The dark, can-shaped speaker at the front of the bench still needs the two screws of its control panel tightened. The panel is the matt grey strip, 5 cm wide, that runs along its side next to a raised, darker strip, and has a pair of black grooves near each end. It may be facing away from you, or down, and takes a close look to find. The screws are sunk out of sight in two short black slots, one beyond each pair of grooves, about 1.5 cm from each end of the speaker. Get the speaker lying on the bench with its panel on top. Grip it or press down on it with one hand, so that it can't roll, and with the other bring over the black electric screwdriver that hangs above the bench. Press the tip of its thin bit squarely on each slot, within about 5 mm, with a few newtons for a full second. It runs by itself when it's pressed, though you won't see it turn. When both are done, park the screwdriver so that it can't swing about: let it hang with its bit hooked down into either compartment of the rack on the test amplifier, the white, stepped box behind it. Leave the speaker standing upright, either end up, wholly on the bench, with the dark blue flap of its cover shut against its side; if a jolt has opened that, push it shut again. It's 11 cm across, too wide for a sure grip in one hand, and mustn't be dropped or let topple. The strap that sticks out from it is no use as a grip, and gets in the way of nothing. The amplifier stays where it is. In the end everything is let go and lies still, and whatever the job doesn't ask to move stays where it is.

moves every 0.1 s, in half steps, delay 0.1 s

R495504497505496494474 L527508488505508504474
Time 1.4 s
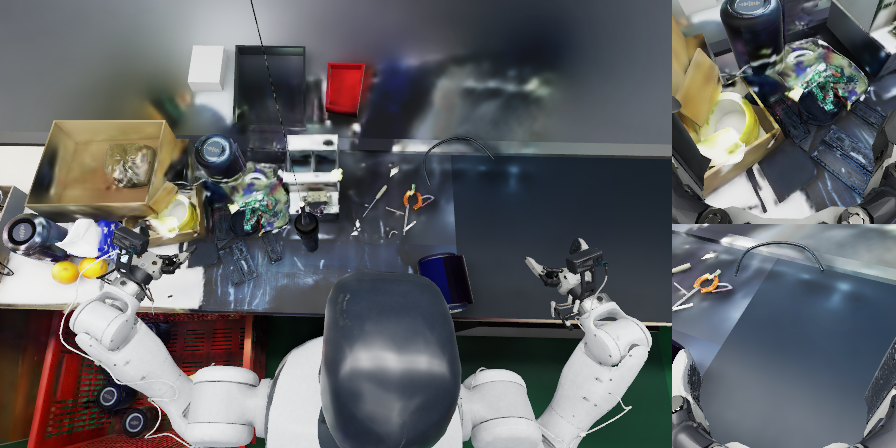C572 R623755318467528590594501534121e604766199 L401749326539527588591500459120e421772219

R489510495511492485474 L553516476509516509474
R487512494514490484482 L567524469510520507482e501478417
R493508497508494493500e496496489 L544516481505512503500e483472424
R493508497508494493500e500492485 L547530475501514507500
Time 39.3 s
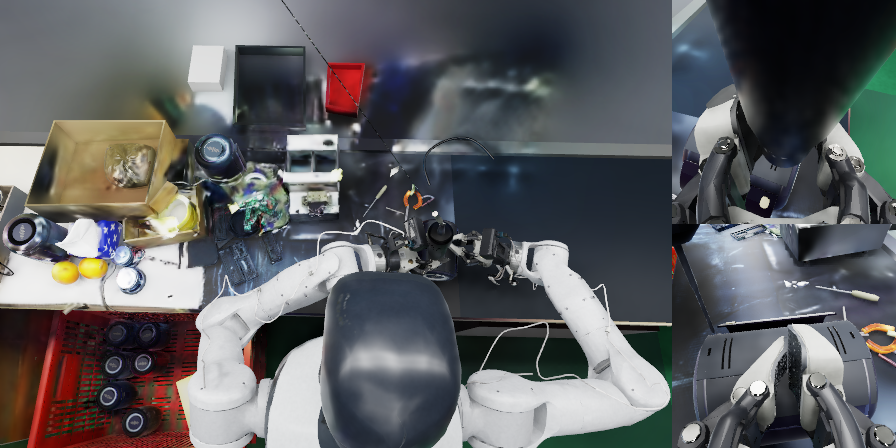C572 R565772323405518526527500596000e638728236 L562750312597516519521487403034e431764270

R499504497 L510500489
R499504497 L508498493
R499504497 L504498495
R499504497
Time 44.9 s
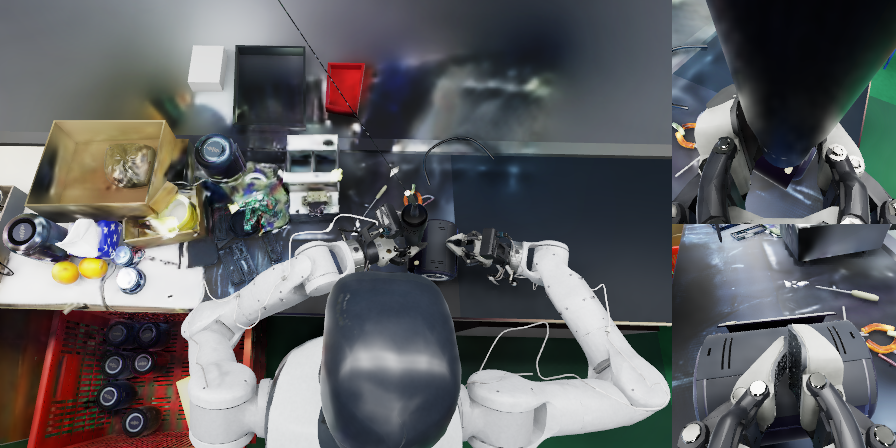C572 R566772323405518526527500596000e638728236 L546739319592518534537485408034e423763268

R499504497 L447472533500486500490
R499504497 L435466540500482500490
R499504497 L436474543506482501490
R499504497 L436482547511484501490
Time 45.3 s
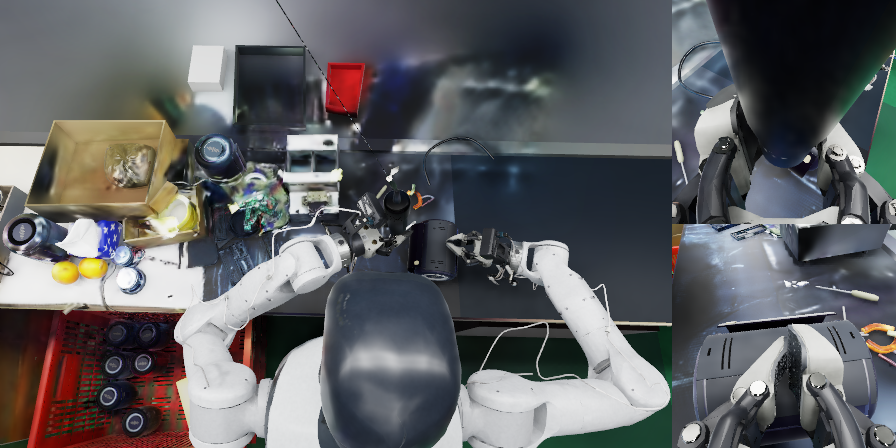C572 R566772323405518526527500596000e638728236 L536734325588519543546485412034e419762267

R499504497 L435488549512484503490
R499504497 L459490532508490502490
R499504497 L460490530508490502490
R499504497 L449492538511488501490
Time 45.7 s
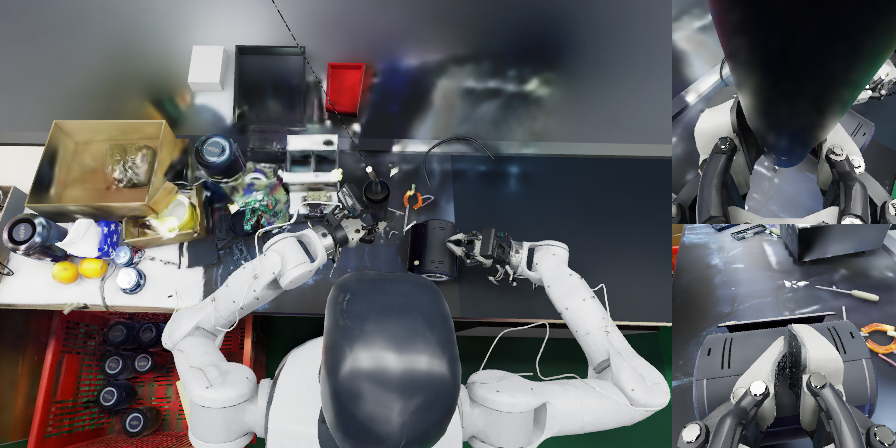C572 R566772323405518526527500596000e638728236 L526733333584518551553490416034e413760264

R499504497 L434490551513484501490e479498479
R499504497 L458494533508490502490e492502485
R499504497 L457494535508488502490
R499504497 L446492541510486502490
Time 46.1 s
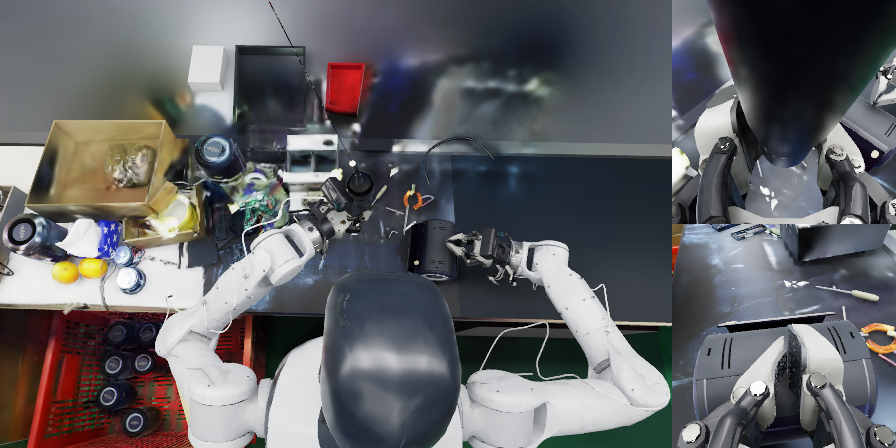C572 R566772324405518526527500596000e638728236 L517733340579516559560496420034e410760261

R499504497 L433492553512484503490
R499504497 L456492533508490502490
R499504497 L456494533508490502490
R499504497 L448492540510486502490
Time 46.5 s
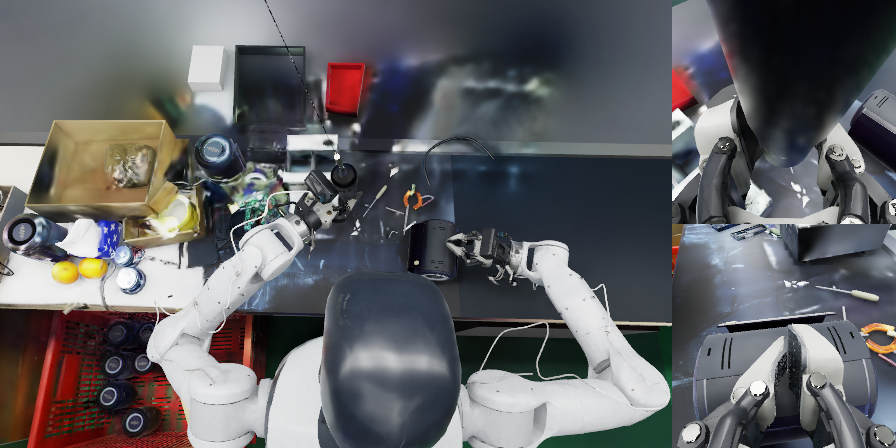C572 R566772324405518526527500596000e638728236 L508732347574514566566502425034e406758259

R499504497 L433492553512482503490
R499504497 L456492533508490502490
R499504497 L456494533508490502490
R499504497 L446492541511488501490e496502489
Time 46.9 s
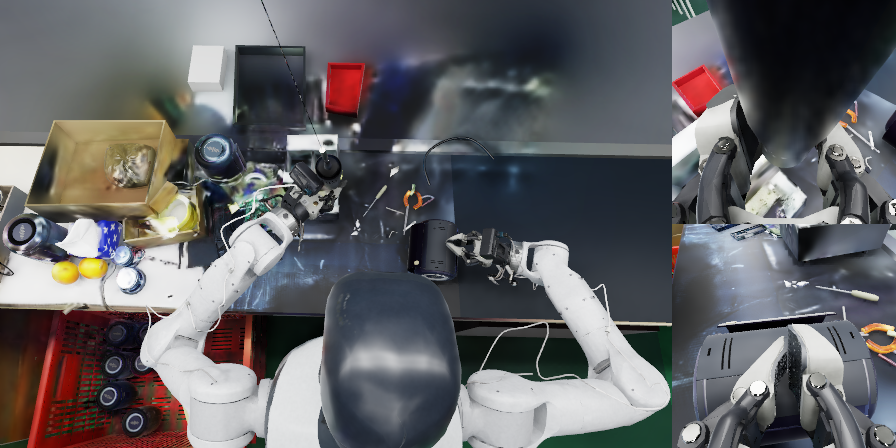C572 R566772324405518526527500596000e638728236 L498732354568511572572507431034e404757258

R499504497 L432492552512484503490e494502489
R499504497 L456494533508488502490
R499504497 L459492532508490502490
R499504497 L447492539510486502490
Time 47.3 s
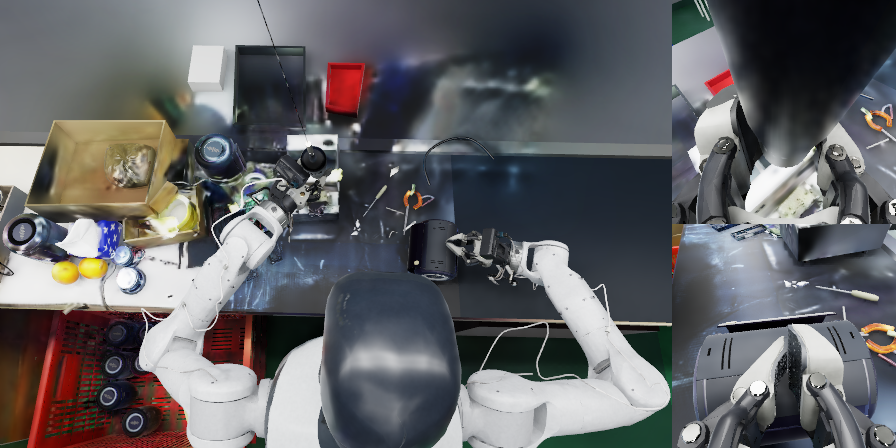C572 R566772324405518526527500596000e638728236 L489732362562508578577513437034e403757256

R499504497 L430490551512482503490
R499504497 L454492532508490502490
R499504497 L463510523506492501490
R499504497 L463524523508490502490
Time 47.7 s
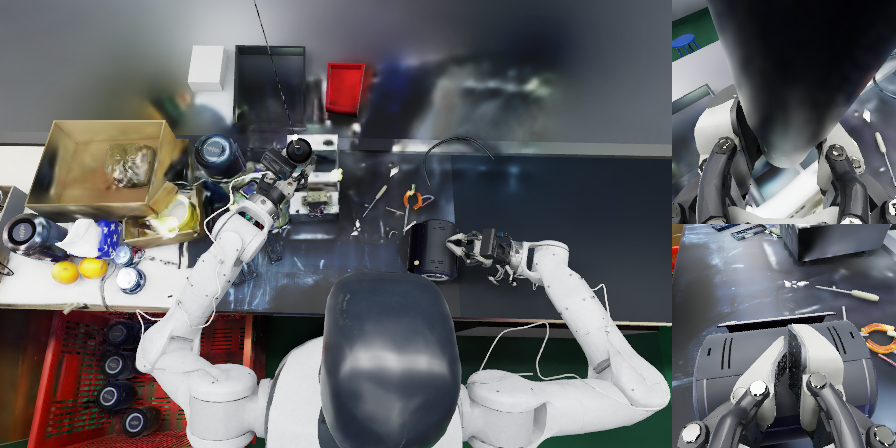C572 R566772324405518526527500596000e638728236 L480731369556504583581517444034e402757255

R499504497 L470548517504492502490
R499504497 L485554504
R499504497 L496544498
R499504497 L498534499
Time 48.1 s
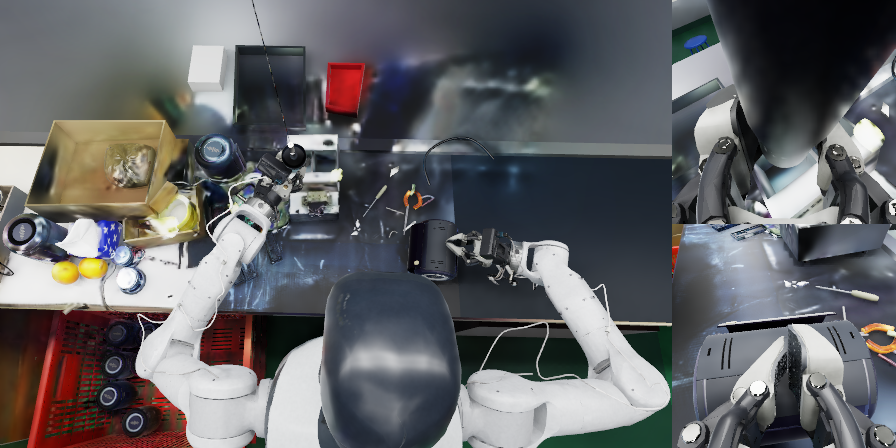C572 R566772324405518526527500596000e638728236 L476740371553502585583519448034e402758252

R499504497 L498528499
R499504497 L498530499e510514487
R499504497 L497518501e511512492
R499504497 L496510503
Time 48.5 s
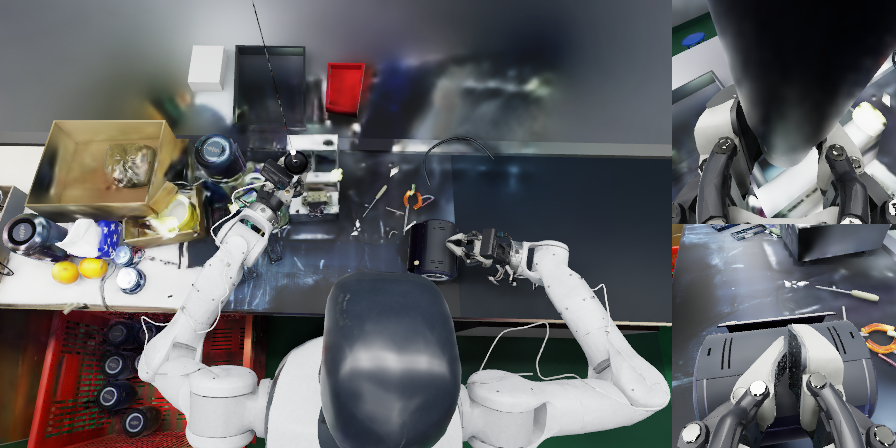C572 R566772324405518526527500596000e638728236 L477746370553503585583519447034e403759250

R499504497 L494506504
R499504497 L495510502
R499504497 L497512501
R499504497 L499512502
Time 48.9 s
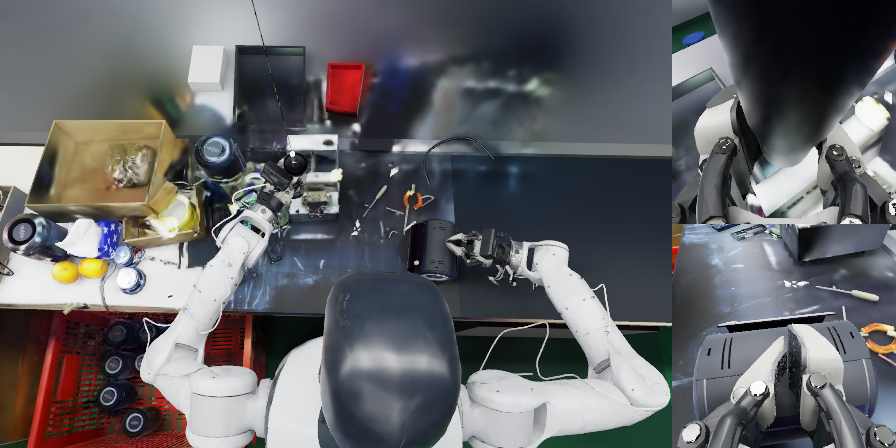C572 R566772324405518526527500596000e638728236 L476748371553502585583519448034e404760249

R499504497 L499512502
R499504497 L497510501
R499504497 L498506499
R499504497
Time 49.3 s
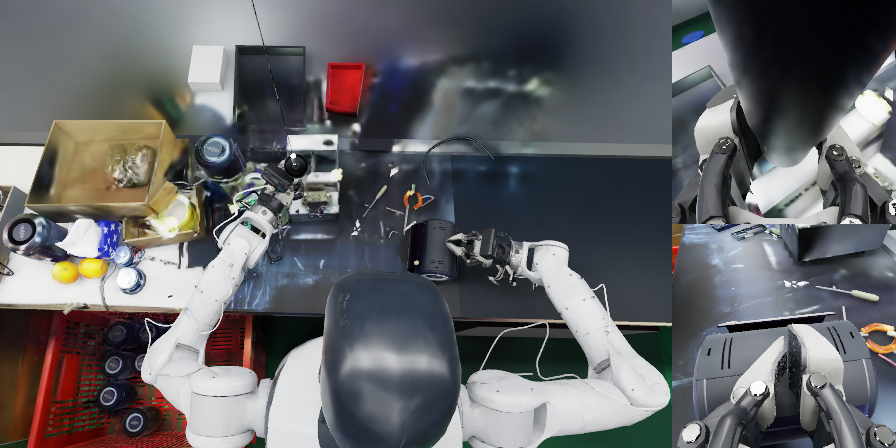C572 R566772324405518526527500596000e638728236 L476751371553502585583519448034e404761248

R499504497
R499504497
R499504497
R499504497
R499504497
R499504497
R499504497 L499498502500500500527
R499504497 L499498502500500500527
R499504497 L499498502500500500540
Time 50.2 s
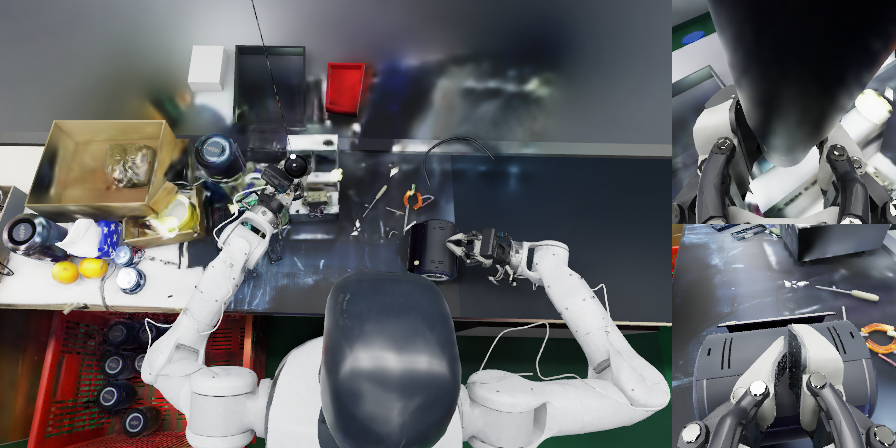C572 R566772324405518526527500596000e638728236 L476751371553502585583519448045e404761248

R499504497 L500496500501500498540
R506494496 L483496475501500498530
R515482496 L468496450500500500514
R515476496 L465502448
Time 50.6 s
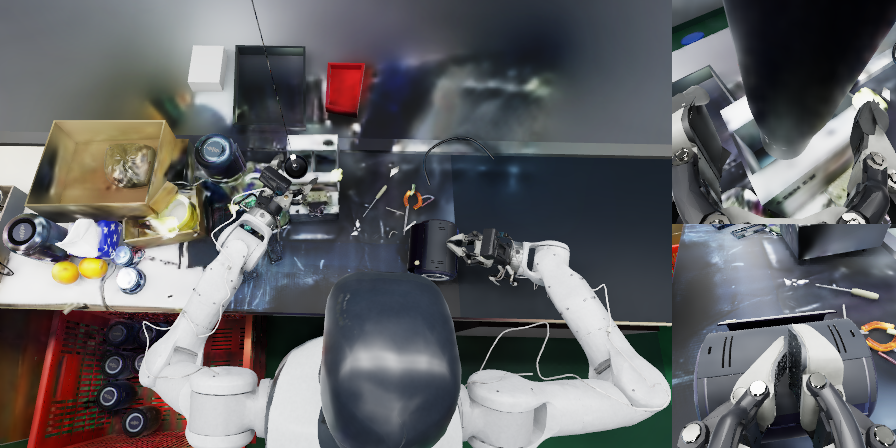C572 R567772323405519526526500596000e638727235 L474750368553502585583518448093e402760245

R528480497510506498500 L473504443
R541486497518510495500 L476508434
R534496494511506494500 L485508451
R535500492511508494500 L510516456504510511500
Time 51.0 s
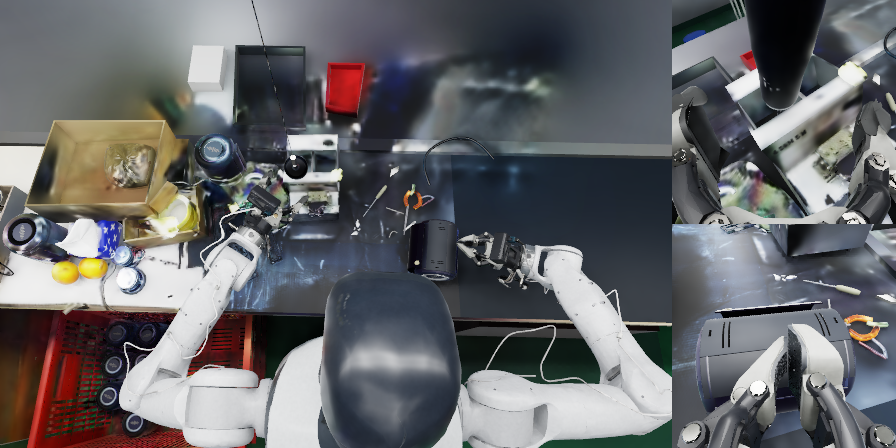C572 R572770323407519531530493595000e640722232 L469751357553502585583519448094e396756235

R547502493519514491500 L529520447509518518500
R542506491515512492500 L526522453508516517500e488486479
R529510489512508492540 L535526457506516516500e496494485
R527512490517510492540 L544526457508516517500
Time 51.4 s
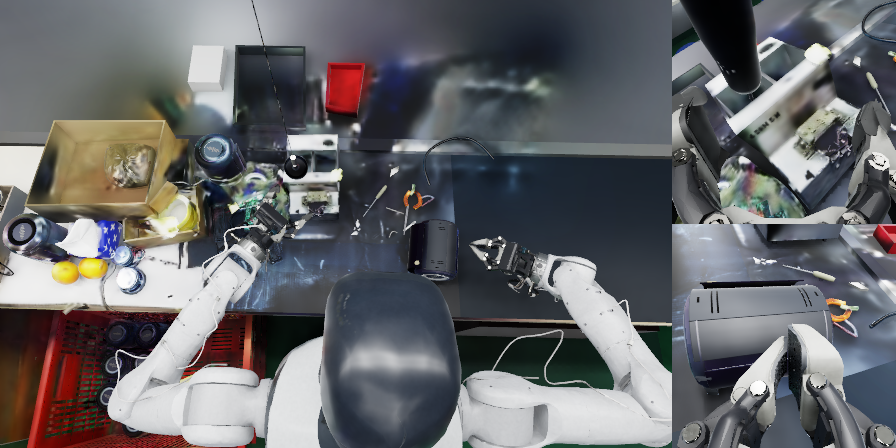C572 R580771322411521540537481591000e641715229 L473754348560503580576529442094e393753230

R529514489515512492540 L552528454508518517500
R516512490514506489540 L553530452508520517500
R505506494517500488540 L554530450508520517500
R500500496518498489540 L552528454508518517500
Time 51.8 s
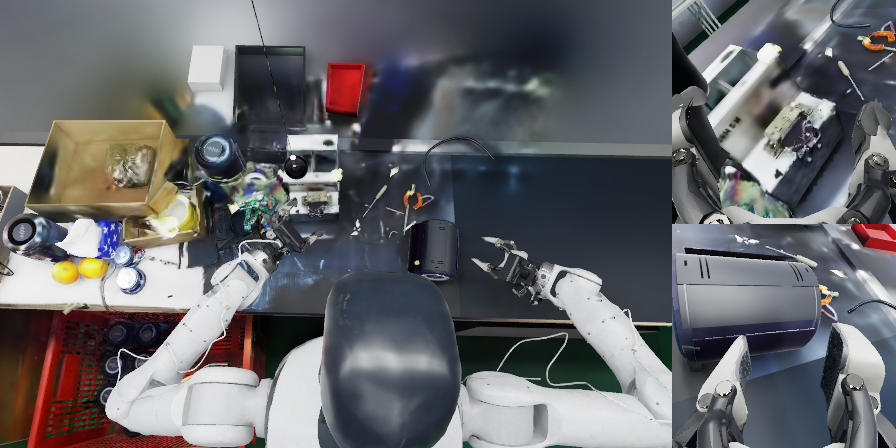C572 R586775320416523549540466585062e641710227 L483760339569507572563543435094e392752229

R499500497519498487525 L555526457509518518500
R497500496518498486512 L559526459509520519500
R497500496517500488500 L555524462508518517500
R497504496520500485500 L550518473517518517500
